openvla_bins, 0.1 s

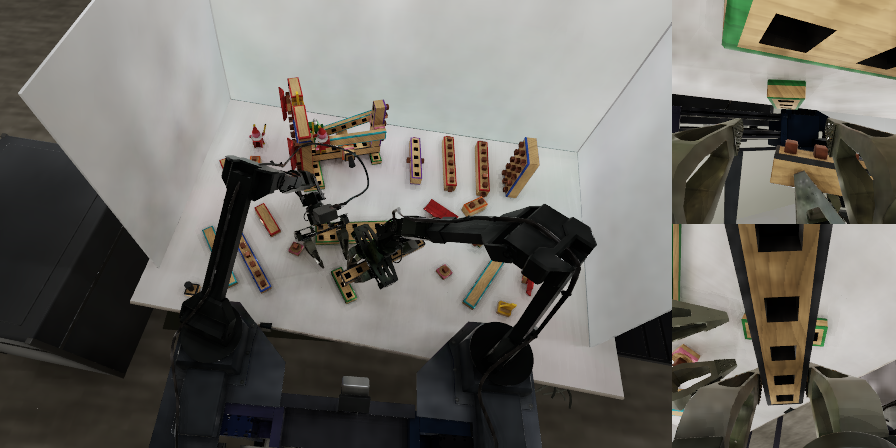R 45 119 977, -42 51 75, 42 84 -33, 32. L -7 93 1047, 33 94 3, 91 -33 25, 61. Camera 996, 1 -50 -87

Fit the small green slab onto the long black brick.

128 129 129 128 128 128 0 128 128 128 128 128 128 231
